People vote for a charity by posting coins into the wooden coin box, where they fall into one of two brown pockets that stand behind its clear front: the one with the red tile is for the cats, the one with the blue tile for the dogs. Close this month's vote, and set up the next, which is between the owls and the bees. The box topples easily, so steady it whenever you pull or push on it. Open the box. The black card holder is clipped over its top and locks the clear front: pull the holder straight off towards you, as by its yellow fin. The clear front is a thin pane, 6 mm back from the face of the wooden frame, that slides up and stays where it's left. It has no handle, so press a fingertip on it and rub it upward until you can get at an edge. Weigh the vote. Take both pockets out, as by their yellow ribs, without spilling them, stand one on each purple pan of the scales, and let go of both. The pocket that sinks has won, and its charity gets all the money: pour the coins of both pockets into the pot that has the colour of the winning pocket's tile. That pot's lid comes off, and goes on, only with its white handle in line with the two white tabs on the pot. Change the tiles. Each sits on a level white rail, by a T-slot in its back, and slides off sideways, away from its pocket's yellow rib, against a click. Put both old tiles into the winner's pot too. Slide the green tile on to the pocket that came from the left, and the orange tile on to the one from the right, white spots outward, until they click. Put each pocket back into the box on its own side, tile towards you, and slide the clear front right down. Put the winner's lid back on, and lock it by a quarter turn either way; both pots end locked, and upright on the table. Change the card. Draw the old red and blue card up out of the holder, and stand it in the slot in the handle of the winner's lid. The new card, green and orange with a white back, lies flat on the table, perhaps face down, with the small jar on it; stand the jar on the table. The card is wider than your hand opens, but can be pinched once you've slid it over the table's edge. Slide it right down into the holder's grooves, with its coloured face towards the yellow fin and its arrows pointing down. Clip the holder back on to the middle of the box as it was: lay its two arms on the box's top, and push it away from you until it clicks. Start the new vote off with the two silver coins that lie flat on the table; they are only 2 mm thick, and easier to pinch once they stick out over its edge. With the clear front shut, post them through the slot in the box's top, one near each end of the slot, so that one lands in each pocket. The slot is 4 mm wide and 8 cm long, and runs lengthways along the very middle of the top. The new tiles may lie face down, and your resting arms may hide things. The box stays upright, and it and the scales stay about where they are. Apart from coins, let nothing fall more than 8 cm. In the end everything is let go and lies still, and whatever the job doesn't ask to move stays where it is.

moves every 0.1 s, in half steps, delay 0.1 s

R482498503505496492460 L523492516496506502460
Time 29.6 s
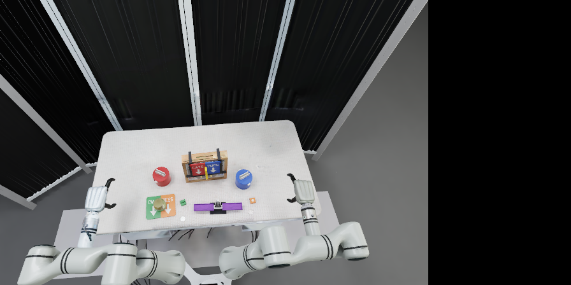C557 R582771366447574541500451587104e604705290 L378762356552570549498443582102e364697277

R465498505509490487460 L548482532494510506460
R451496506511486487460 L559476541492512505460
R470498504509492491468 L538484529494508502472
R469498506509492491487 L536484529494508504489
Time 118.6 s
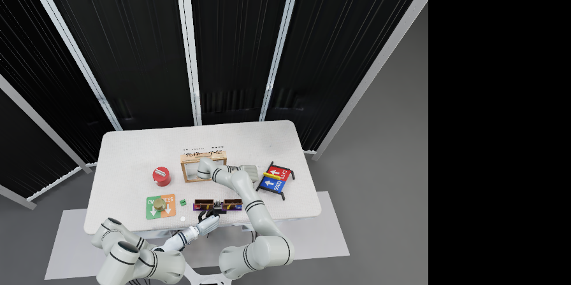C557 R533788392485584552598507518016e523714342 L486789343487569571599511506021e394737308

R504496504520510506500
R506498498521512508500
R506496498521512508500
R504498498512508503482
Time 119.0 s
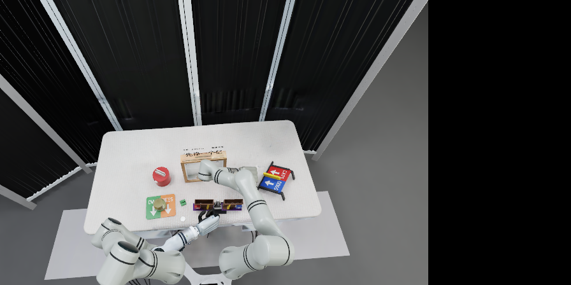C557 R533787393485573567599510511016e526714343 L486789343487569571599511506021e394737308

R504498500502502500482
R504500500500500498490
R502500500500500498490
R502500500500500498490e494492502
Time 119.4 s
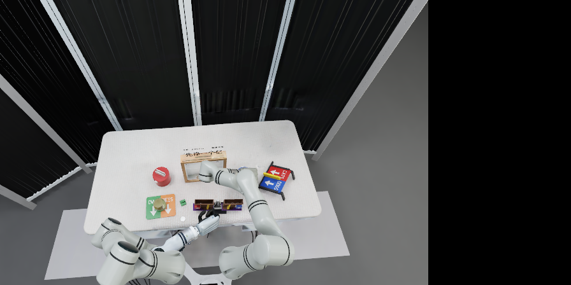C557 R533787393485572568599510510015e527714343 L486789343487569571599511506021e394737308

Re496490502
hold
hold
hold
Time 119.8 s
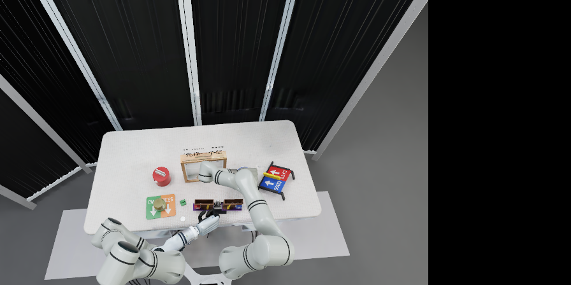C557 R533787393485572567599510511015e526713343 L486789343487569571599511506021e394737308

hold
R504498500500498498514
R506496500500494498510
R506496500500500500505
R506496502500508502500
R502498502500506502482
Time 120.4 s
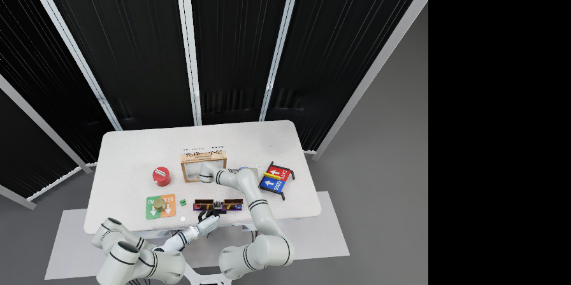C557 R534787393486573567599510510016e527713344 L486789343487569571599511506021e394737308

R498500502500502502482
R498500502500500500490
R498502502500500500490
R498502502500500500490
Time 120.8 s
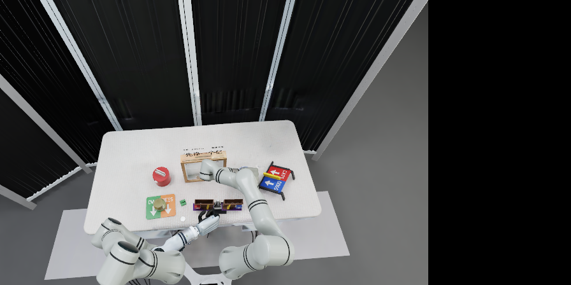C557 R534787393486573567599511508015e527713344 L486789343487569571599511506021e394737308

hold
hold
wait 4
R502498500500496498514
R506496502500492496510
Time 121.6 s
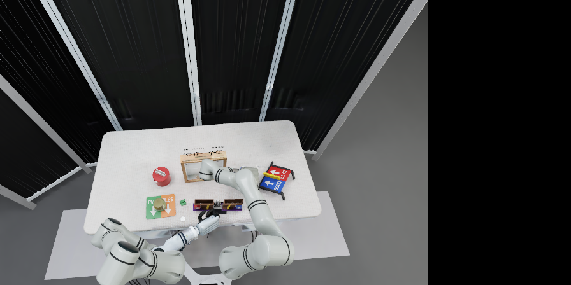C557 R534787393486573567599511510015e526713344 L486789343487569571599511506021e394737308

R506498500500500500506
R506496502502510504500
R504496502502508504482
R502496502500502500482
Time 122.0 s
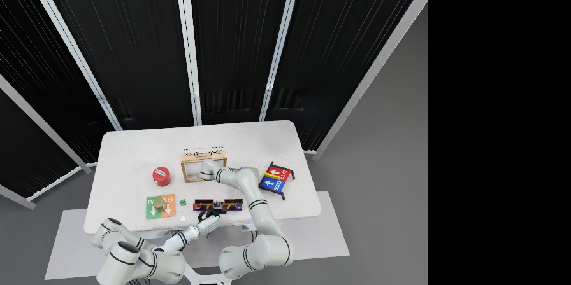C557 R534788393486573567599512508015e527713344 L486789343487569571599511506021e394737308

R502498502500502500490
R502500502502502500490
R502500500500500498490
hold
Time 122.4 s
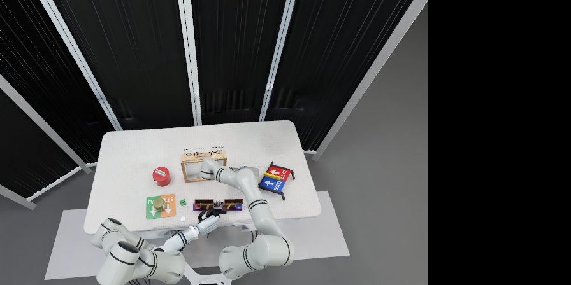C557 R534788394486572568599512507015e527713344 L486789343487569571599511506021e394737308

hold
hold
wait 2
R502490500
R500480500
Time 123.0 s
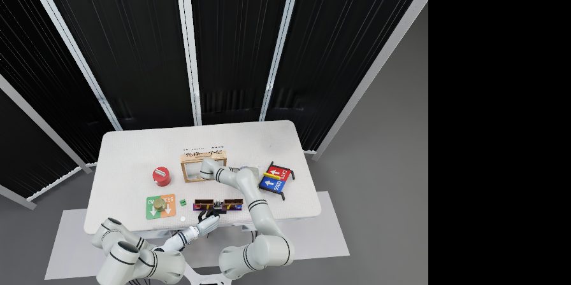C557 R534788393486573567599512508015e527712344 L486789343487569571599511506021e394737308

R502466502
R504456502
R504468502
R504486502
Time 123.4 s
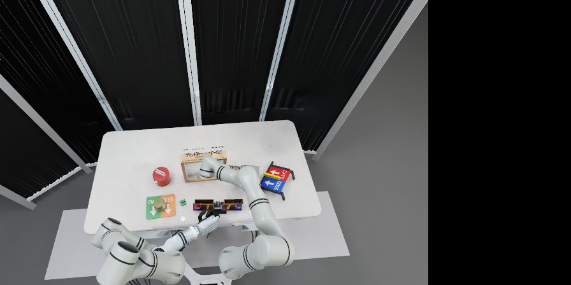C557 R535782393486573567599512507015e528710345 L486789343487569571599511506021e394737308

R500494502
R502494502
R502494502
R502494502
R502494502
R502494502
R504494502
R504496502
R502496502
R502496502
R502496502
R502496502
R502496502
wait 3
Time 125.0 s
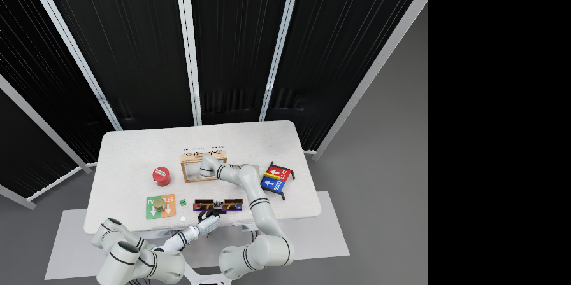C557 R535781394486573567599512507015e528709345 L486789343487569571599511506021e394737308

R500508500
R500518500
R498516498
R500514498
R502516500
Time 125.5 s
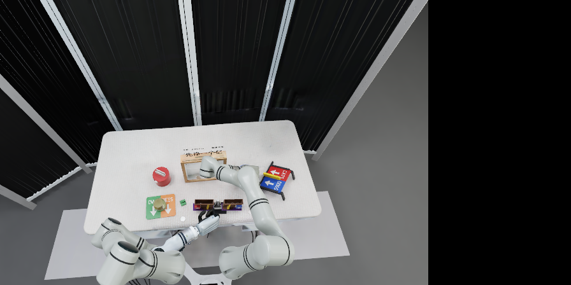C557 R534783394486573568599512507015e528711344 L486789343487569571599511506021e394737308

R500518498
R500516498
R502518498
R502518500
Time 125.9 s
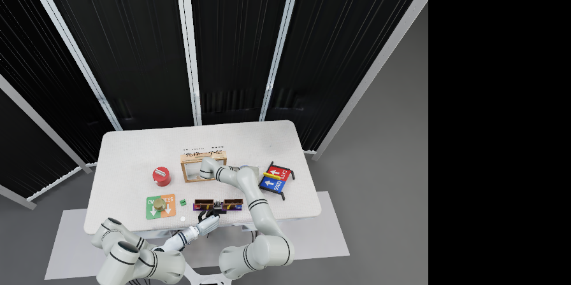C557 R535786394487572568599512507015e527712344 L486789343487569571599511506021e394737308

R500512498
R500504498
hold
hold
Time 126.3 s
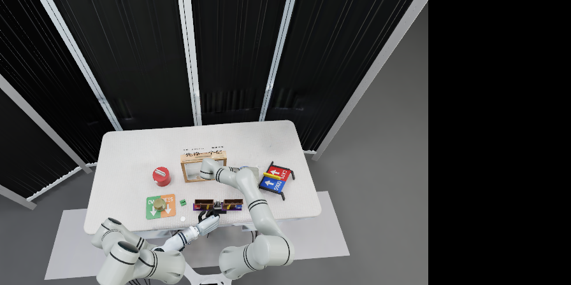C557 R534787394486573567599512507015e527713344 L486789343487569571599511506021e394737308

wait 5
R504500504502498498514
R506498506502494498511
R504500504500506504506
R502502500499520510500
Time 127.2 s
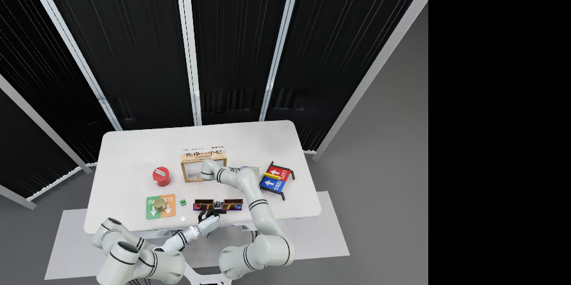C557 R536787394487572568599511506016e527713344 L486789343487569571599511506021e394737308

R494504500499514508482
R490506499500502504482
R492506499500498502490
R492508499498498502490
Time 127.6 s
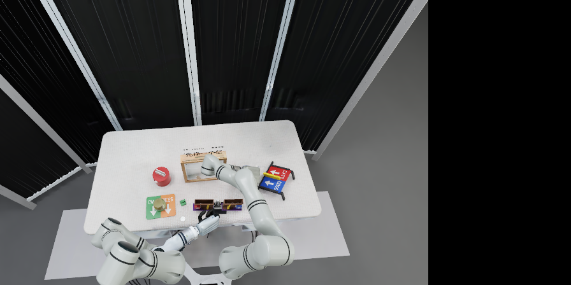C557 R536787395490571569599514500015e526713343 L486789343487569571599511506021e394737308

R494508500498498502491
R492508497
R492506497
R494506498
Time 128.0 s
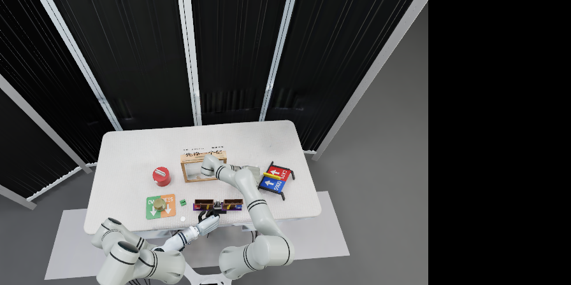C557 R536787395489572569599514501015e526713343 L486789343487569571599511506021e394737308

R494506498
R494506498
R494506498
R494506498
R494506500
R494506500
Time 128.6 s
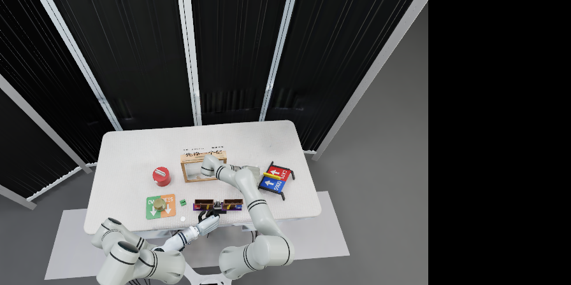C557 R536787395489572569599514501015e526713343 L486789343487569571599511506021e394737308

R494506498
R494506498
R496506498
R502504500500496500514
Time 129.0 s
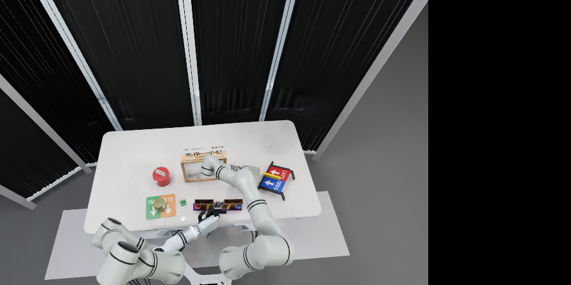C557 R536787395489571569599514501015e526713344 L486789343487569571599511506021e394737308

R506502502498492498511
R508502503498494498506
R508498503510502501500
R506496502522508502500
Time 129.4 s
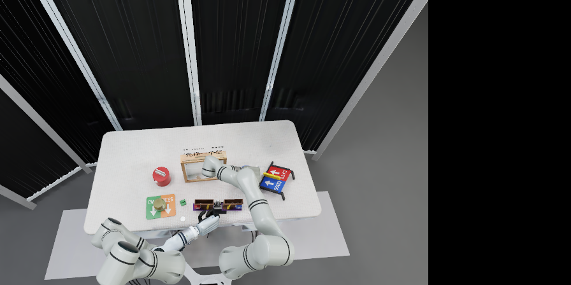C557 R536788395487570571599515504016e528713344 L486789343487569571599511506021e394737308

R506496498522512500500
R504496498522512496500
R504500500512506497482
R502500502502500498482
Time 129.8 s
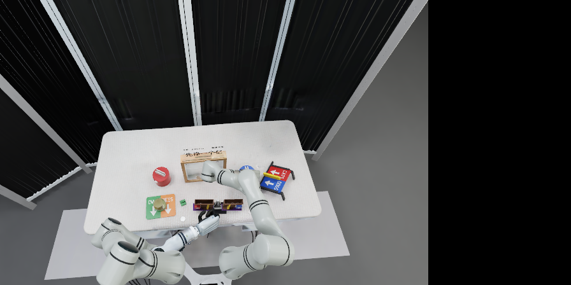C557 R536788395492559580599515498015e529715343 L486789343487569571599511506021e394737308

R504498504502500498490
R502498504502500498490
R502498502500500498490
hold
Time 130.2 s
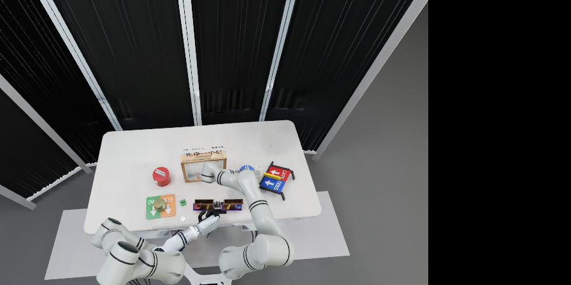C557 R537788395493559580599515498015e528715343 L486789343487569571599511506021e394737308

hold
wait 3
R504496502502492498514
R506494502500484498511
R510494503500502498506
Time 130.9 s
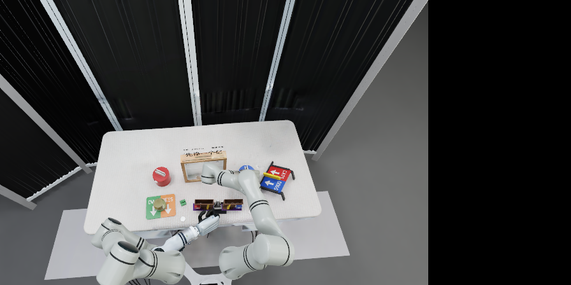C557 R536788395488559579599514505016e528715343 L486789343487569571599511506021e394737308

R508496503502520500500
R498502500500514502482
R494504500500502500482
R496502500500500500490
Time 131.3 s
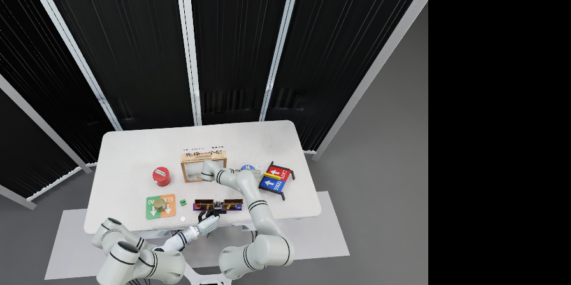C557 R538787396495559581599513496015e527715343 L486789343487569571599511506021e394737308

R496504500500500502490
R498504500500500502491
hold
R498504500
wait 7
R502502502500492502514
R508500505500484502511
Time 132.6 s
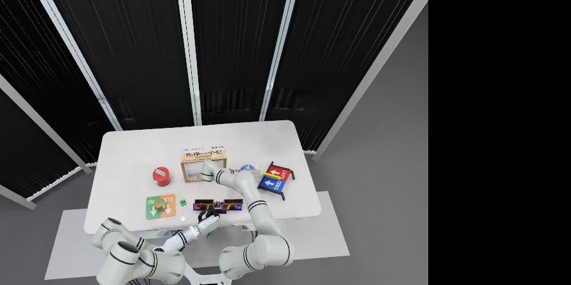C557 R538787396493558581599514498015e527716343 L486789343487569571599511506021e394737308

R510500503498498500506
R508496501500516498500
R498496500502512500482
R496500500500502500482
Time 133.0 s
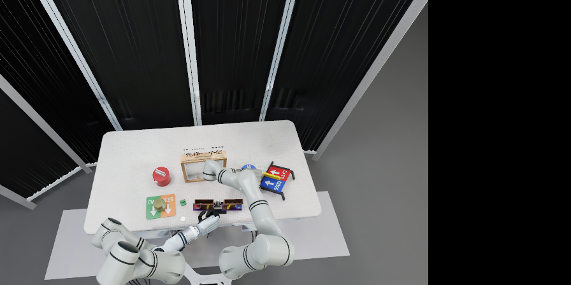C557 R539787396495559581599514495015e528715343 L486789343487569571599511506021e394737308

R500500502500500500491
R500502502500500500491
R500502502500500500491
hold
